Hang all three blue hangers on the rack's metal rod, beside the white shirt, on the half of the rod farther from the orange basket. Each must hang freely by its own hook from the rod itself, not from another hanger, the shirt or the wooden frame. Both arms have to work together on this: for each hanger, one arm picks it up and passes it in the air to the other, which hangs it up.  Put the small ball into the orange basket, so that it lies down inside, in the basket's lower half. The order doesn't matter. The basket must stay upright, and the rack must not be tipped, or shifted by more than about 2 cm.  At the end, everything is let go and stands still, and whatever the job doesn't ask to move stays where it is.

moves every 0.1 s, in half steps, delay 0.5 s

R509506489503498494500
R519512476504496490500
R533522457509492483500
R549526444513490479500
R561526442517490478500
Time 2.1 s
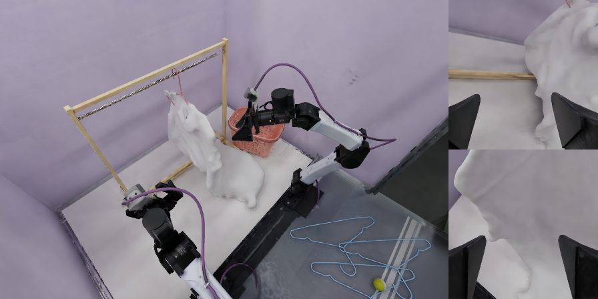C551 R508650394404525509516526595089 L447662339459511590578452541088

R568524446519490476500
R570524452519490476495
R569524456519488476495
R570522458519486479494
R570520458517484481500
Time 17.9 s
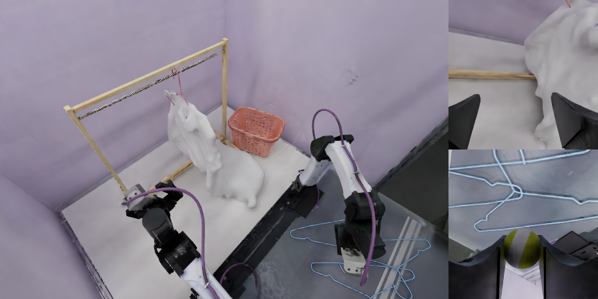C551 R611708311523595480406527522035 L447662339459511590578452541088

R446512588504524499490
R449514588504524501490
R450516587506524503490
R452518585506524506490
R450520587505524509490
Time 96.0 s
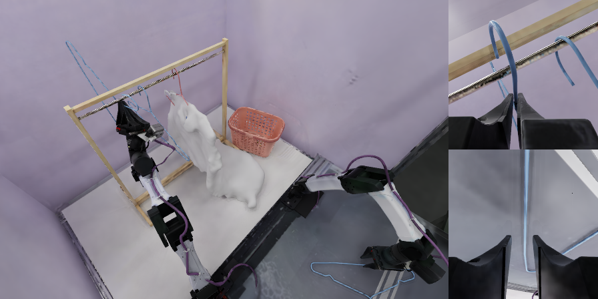C551 R642744300499600504495504400026 L418612392497415553552544573006

R493532504501500501489 L483506508485500473495
R493526504501500501486 L494504497481500466495
R493524504501500501493 L503508492477500456495
R491524505501500501486 L510510487475502451495
R491524508504500501491 L512514489476502449495
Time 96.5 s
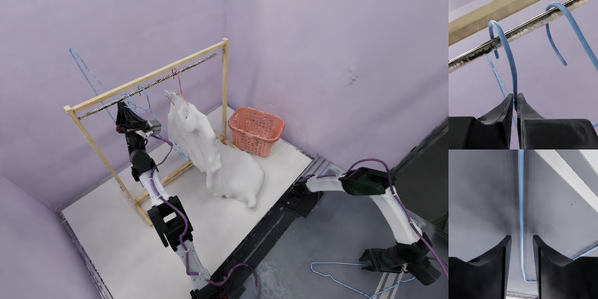C551 R643748299500600502495502400025 L414617398491421561555547569006

R493524513 L516514490476504449495
R491522514507500502500 L519512490477504450495
R491500514507500502500 L520512489477506450495
R491478514507500502500 L523512489477510450495
R493450513 L524510491477514450495
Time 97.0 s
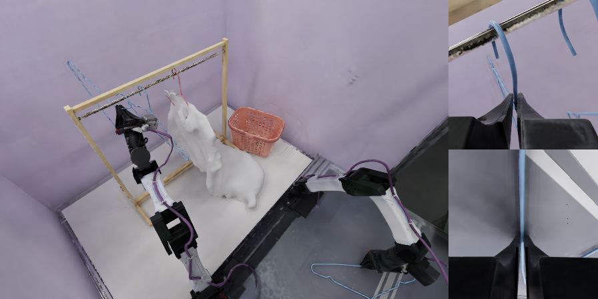C551 R643749298500600500495500400004 L411620396474433569562544565006

R494424511 L524508491478518451495
R497428506 L519504493484516463495
R497424506 L521504493486516469495
R494426508 L523502495489516474495
R496422507 L524500496489516477495
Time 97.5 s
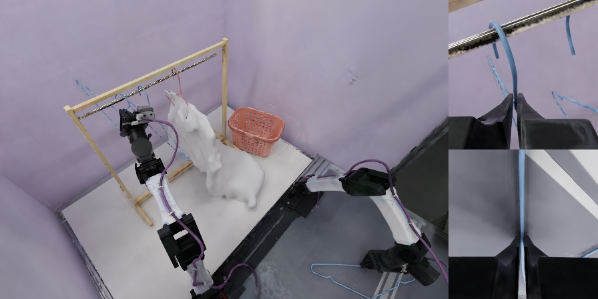C551 R643749299500600501495501400003 L413623395459454578573534559006

R499422504497500494498 L521500496491516479495
R499428504496500493498 L520500495490514481495
R497438506497500494498 L517498495493514484494
R499450504496500496498 L520498492489516480494
R499460501496500496498 L523500489482520473495
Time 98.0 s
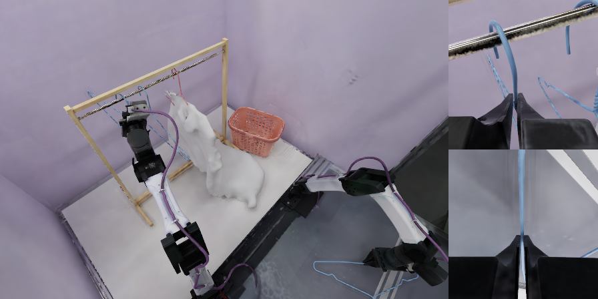C551 R643741299498600504495504400003 L415624394456470584582525552006

R499466501494500494498 L523500489484518474495
R500468500494500494498 L523500489484518474495
R500468500494500494498 L528504495484520474494
R500468500494500494498 L531500498484520474495
R501470499494500494498 L527498499489518480494
